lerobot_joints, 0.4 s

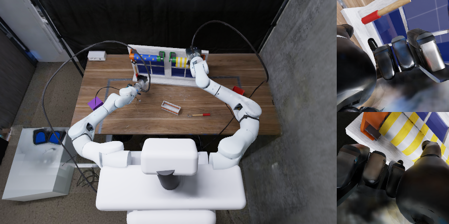R joints 9 -42 -68 -108 -45 -46 50, 715 -107 318, 33 -3 -94, -94 10 -33, 52, tips -28 -130 246, -26 -195 247, -5 -142 145, 20 -138 143, 37 -147 131. L joints 17 59 57 -103 103 -18 -15, 671 246 120, 68 51 -52, 62 -78 5, 31, tips -43 146 231, -43 187 229, -20 155 132, 0 156 130, 15 166 116. Camera -180 -10 1308, 46 2 -89, 2 -100 -2
{"right_j1.pos": 8.9, "right_j2.pos": -41.8, "right_j3.pos": -67.8, "right_j4.pos": -108.2, "right_j5.pos": -45.1, "right_j6.pos": -45.9, "right_j7.pos": 50.0, "right_grip.pos": 55, "right_thumb_x.pos": -27.7, "right_thumb_y.pos": -130.3, "right_thumb_z.pos": 246.3, "right_index_x.pos": -26.0, "right_index_y.pos": -195.2, "right_index_z.pos": 246.7, "right_middle_x.pos": -5.0, "right_middle_y.pos": -142.1, "right_middle_z.pos": 144.8, "right_ring_x.pos": 20.4, "right_ring_y.pos": -138.0, "right_ring_z.pos": 143.3, "right_little_x.pos": 36.7, "right_little_y.pos": -147.4, "right_little_z.pos": 131.1, "left_j1.pos": 17.5, "left_j2.pos": 59.3, "left_j3.pos": 56.6, "left_j4.pos": -102.7, "left_j5.pos": 102.7, "left_j6.pos": -18.3, "left_j7.pos": -14.7, "left_grip.pos": 33, "left_thumb_x.pos": -43.2, "left_thumb_y.pos": 145.8, "left_thumb_z.pos": 230.9, "left_index_x.pos": -42.6, "left_index_y.pos": 186.8, "left_index_z.pos": 228.6, "left_middle_x.pos": -19.7, "left_middle_y.pos": 154.6, "left_middle_z.pos": 132.4, "left_ring_x.pos": 0.2, "left_ring_y.pos": 155.6, "left_ring_z.pos": 130.2, "left_little_x.pos": 14.8, "left_little_y.pos": 166.0, "left_little_z.pos": 116.0}

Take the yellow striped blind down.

{"right_j1.pos": 7.6, "right_j2.pos": -41.3, "right_j3.pos": -68.1, "right_j4.pos": -106.5, "right_j5.pos": -44.7, "right_j6.pos": -45.3, "right_j7.pos": 47.9, "right_grip.pos": 56, "right_thumb_x.pos": -27.7, "right_thumb_y.pos": -130.4, "right_thumb_z.pos": 246.3, "right_index_x.pos": -25.8, "right_index_y.pos": -194.6, "right_index_z.pos": 246.6, "right_middle_x.pos": -5.1, "right_middle_y.pos": -142.1, "right_middle_z.pos": 144.8, "right_ring_x.pos": 20.5, "right_ring_y.pos": -137.9, "right_ring_z.pos": 143.5, "right_little_x.pos": 36.7, "right_little_y.pos": -147.4, "right_little_z.pos": 131.1, "left_j1.pos": 17.5, "left_j2.pos": 59.3, "left_j3.pos": 56.6, "left_j4.pos": -102.7, "left_j5.pos": 102.7, "left_j6.pos": -18.3, "left_j7.pos": -14.6, "left_grip.pos": 36, "left_thumb_x.pos": -43.0, "left_thumb_y.pos": 146.4, "left_thumb_z.pos": 230.7, "left_index_x.pos": -42.4, "left_index_y.pos": 186.2, "left_index_z.pos": 228.4, "left_middle_x.pos": -19.7, "left_middle_y.pos": 154.6, "left_middle_z.pos": 132.4, "left_ring_x.pos": 0.2, "left_ring_y.pos": 155.6, "left_ring_z.pos": 130.2, "left_little_x.pos": 14.8, "left_little_y.pos": 166.0, "left_little_z.pos": 116.0}
